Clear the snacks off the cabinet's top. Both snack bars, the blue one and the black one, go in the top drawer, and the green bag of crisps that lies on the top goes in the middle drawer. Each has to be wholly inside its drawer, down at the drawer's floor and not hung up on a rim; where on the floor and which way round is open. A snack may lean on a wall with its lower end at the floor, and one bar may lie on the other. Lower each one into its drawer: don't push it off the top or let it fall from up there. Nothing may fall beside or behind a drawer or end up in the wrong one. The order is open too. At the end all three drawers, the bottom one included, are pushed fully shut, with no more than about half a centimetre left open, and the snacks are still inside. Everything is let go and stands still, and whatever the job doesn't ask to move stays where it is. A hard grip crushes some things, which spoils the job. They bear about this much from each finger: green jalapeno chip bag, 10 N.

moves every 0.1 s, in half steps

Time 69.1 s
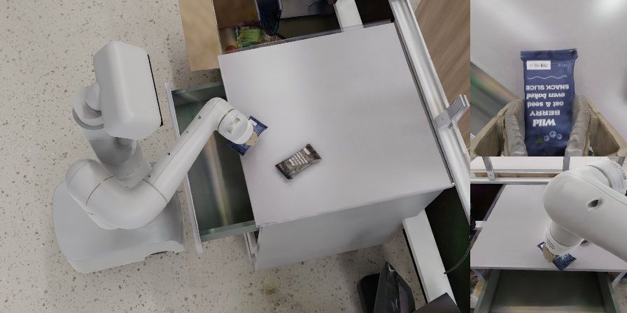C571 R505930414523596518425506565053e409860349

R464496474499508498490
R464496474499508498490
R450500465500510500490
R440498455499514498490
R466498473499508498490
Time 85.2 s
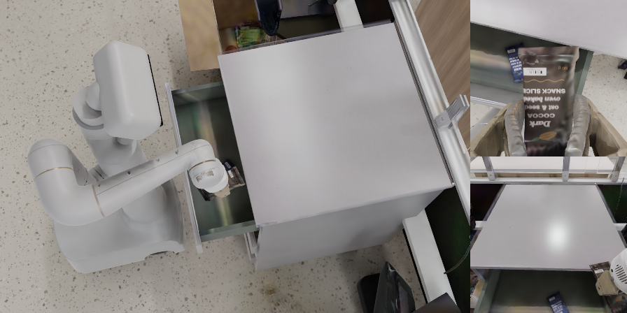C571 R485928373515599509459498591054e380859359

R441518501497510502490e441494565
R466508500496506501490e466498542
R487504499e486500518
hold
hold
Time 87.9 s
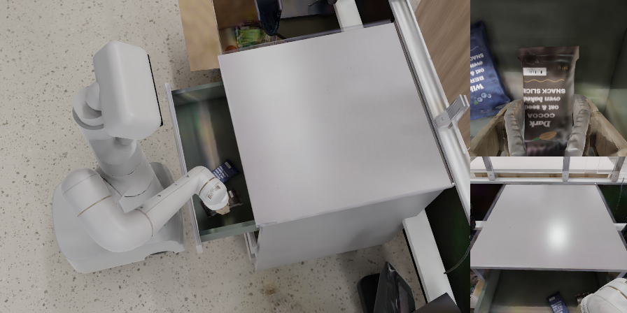C571 R487990375515599506463500593054e407866340

R502528499
R500530500
R501524502
R500520500
R500516500
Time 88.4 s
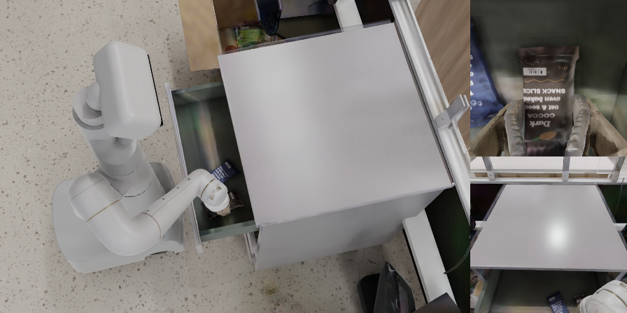C571 R487996375515599506463500593054e412868338

R500514500
R500514500
R500514500
R500512500
R500508500
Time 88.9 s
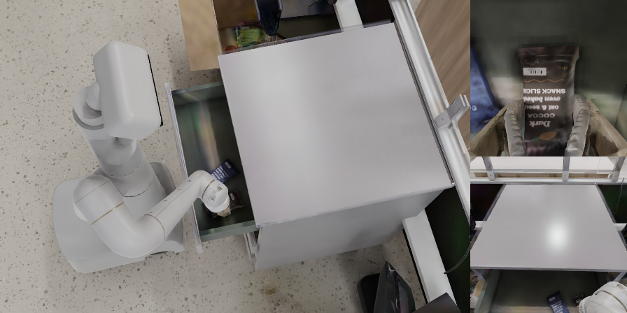C571 R488999375515599506463500593054e415869337

R499506498
hold
hold
hold
hold
R500500500500500500531
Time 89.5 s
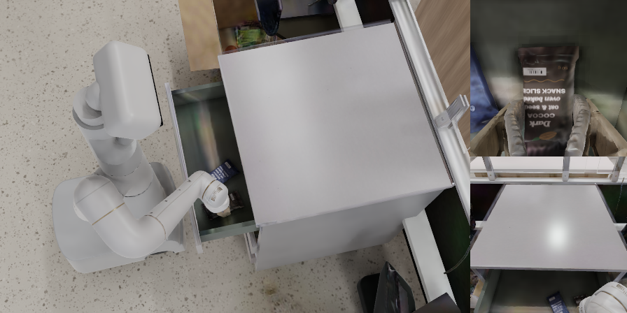C571 R488999375514599506463500593058e415869336

R500500500500500500531
R500500500500500500521
hold
hold
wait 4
R500468500
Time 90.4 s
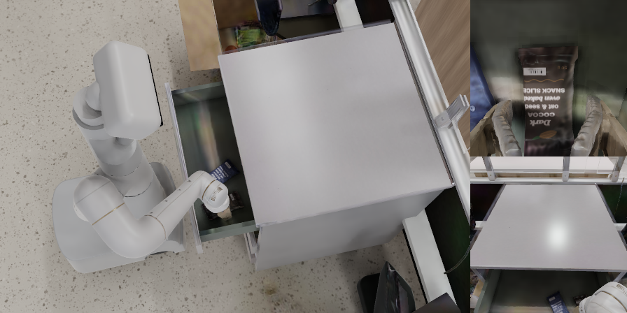C571 R487998375514599506463499593083e413869337

R500436500
R503414498
R499410498
R490402490
R484396485
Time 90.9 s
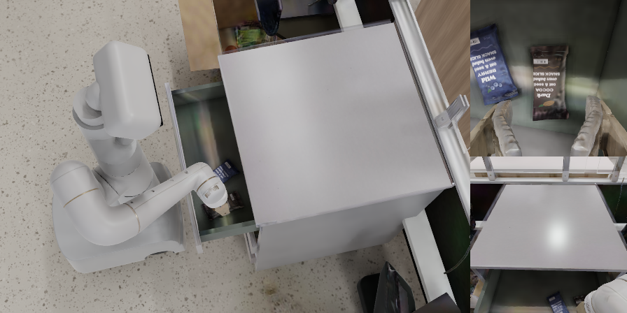C571 R485977374513599507462499593083e397863346

R480394482
R478394484
R489436488
R500478493
hold
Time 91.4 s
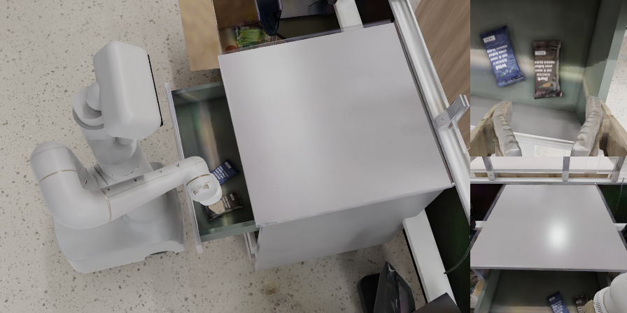C571 R482962372514599506463500593083e382860358

hold
R471498487502504506460
R444498474504508509460
R434498466504510509460
R456500477502506506460
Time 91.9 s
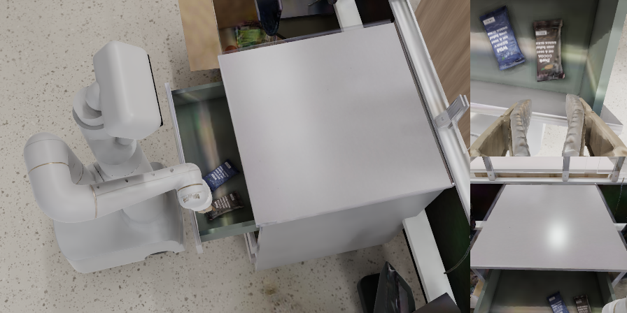C571 R472961368509599509467495594030e376859363

R456500477502508506462
R441500473504508509478
R434498466504510509500
R458500479502508506500
R458508479502508506500
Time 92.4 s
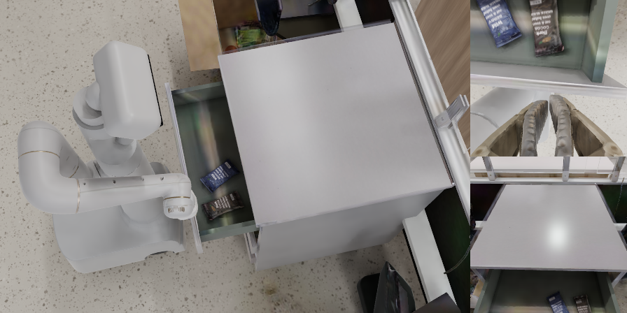C571 R460962362503599512473490596000e369859371

R442516475506508508500
R433520469507510510500
R462512481505506506500
R487534492504502502500
R496560498507500500500
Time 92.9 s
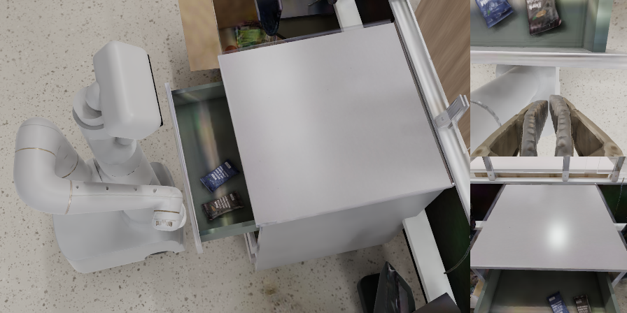C571 R450968357500599516479484596000e368859371

R493574500508500501500
R496546501
R515540507505498496500
R534550510507500490500
R537536513507498490500
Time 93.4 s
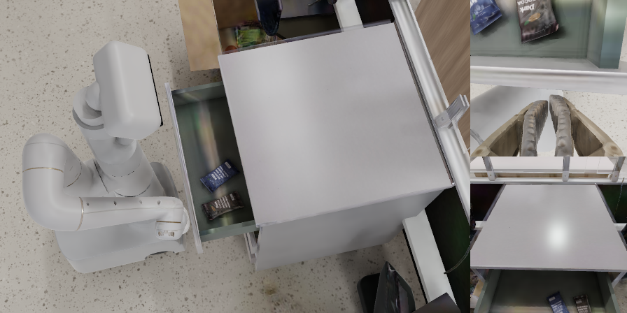C571 R454981357504598522478480596000e373861361

R535514514505498489500
R539504513503498488500
R541502512505500489500
R558498515504498485500
R567496518503498483500
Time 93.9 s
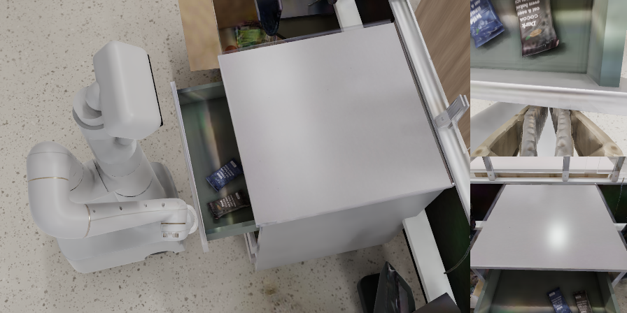C571 R464982359514596524476480595000e377862355

R570496518504498482500
R568496520504498482500
R568498520504498482500
R568498520504498485500
R570496521505498484500
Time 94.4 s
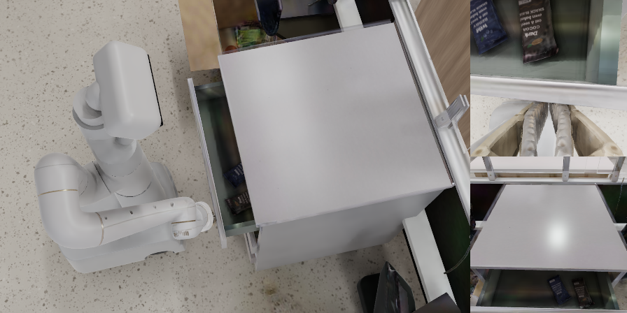C571 R480982362528592527473481594000e384864348

R568496520504498482500
R567496518504500482500
R566496519505500484500
R562496517504498485500
R553496516503498488500
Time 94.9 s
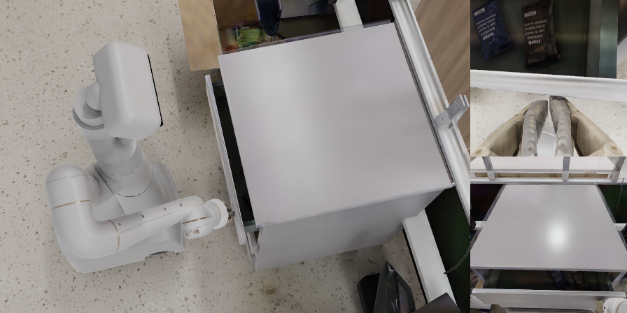C571 R496982366540587530470482594000e391866341

R544496513503500490500
R526498508503500493500
R521498509501498494500
R520498508501498494500
R523498508503500493500
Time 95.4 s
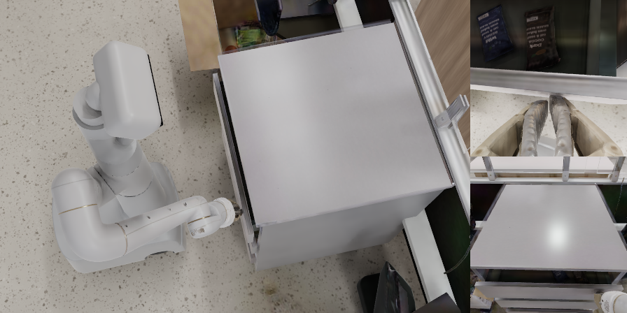C571 R502982367545584531469482593000e396867339

R520498508
R517498507500498497500
R515498507499498496500
R516496505
R515496507502500496500
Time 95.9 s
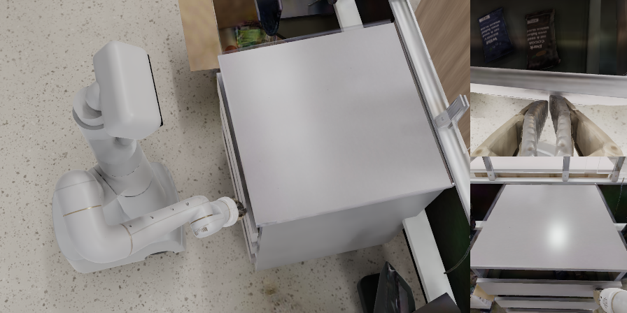C571 R505982368547583531469483593000e399867338

R514498505
R511496505
R505496504
R505498504
R505498504
R505496504
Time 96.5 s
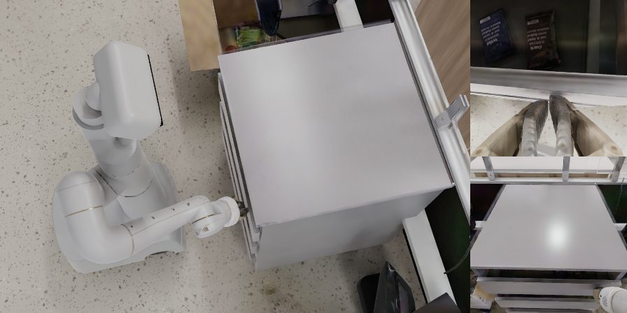C571 R506982368548582531469483593000e399867337

R502498503
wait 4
R506498501
R510498503
R510500503
R500500500
R500500500500500500500
hold
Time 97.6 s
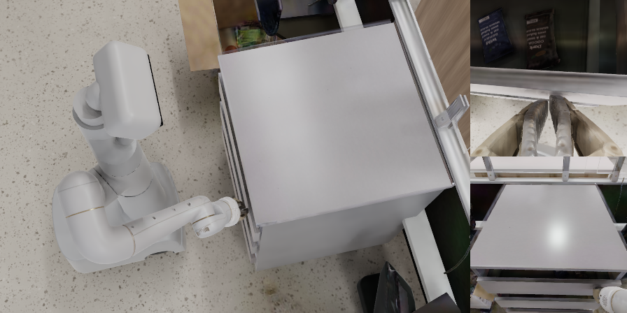C571 R506982368547582531469482593000e399867337

hold
hold
hold
R474488494500500500540
R446478490498500501540
R451484484498502501540
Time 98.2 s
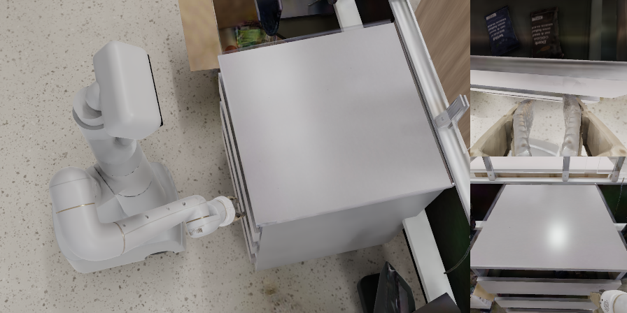C571 R501979368547582532468482593037e392866341

R446464480497502510540
R431442476497502517540
R429422470495502516540
R427420471493502517540
R430418472495502516540
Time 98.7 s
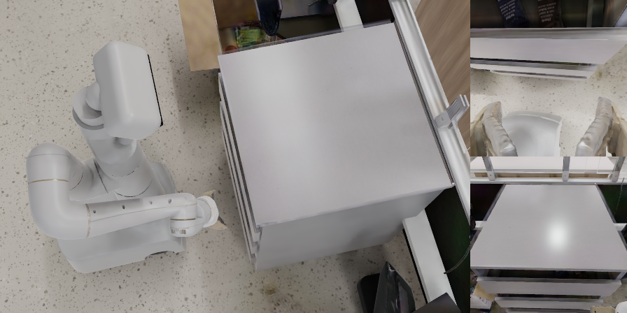C571 R484963363535589530470480593113e375863356

R430420472496502518540
R458454479495502511540
R486488491497502502532
R492502496500502503517
R493504497500502503506
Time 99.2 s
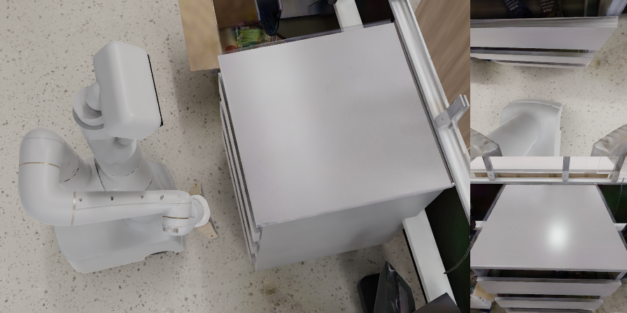C571 R478955360530591528472480594167e370861365

R493504497
R493504497
R495504496
R496502498
hold
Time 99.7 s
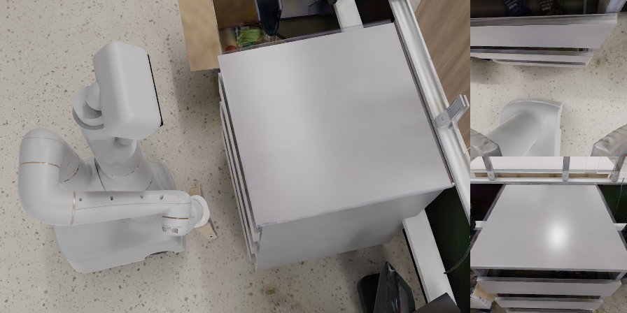C571 R478955360529592528472481594168e370861365

hold
hold
hold
hold
hold
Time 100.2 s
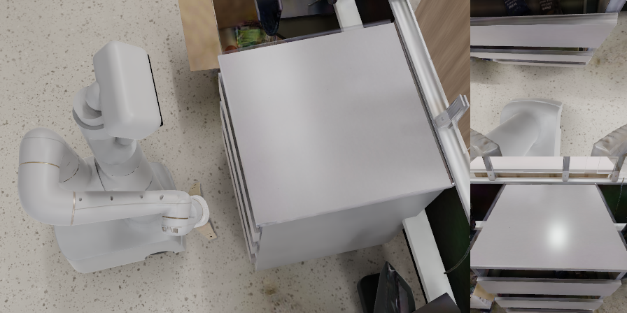C571 R477955360529592527472481594168e370861365

hold
hold
hold
hold
hold
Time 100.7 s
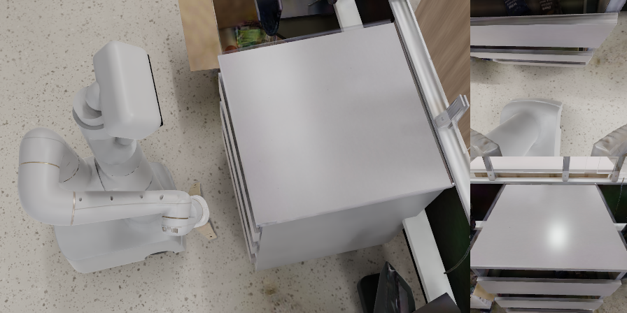C571 R477955360529592527472481594168e370861365

done
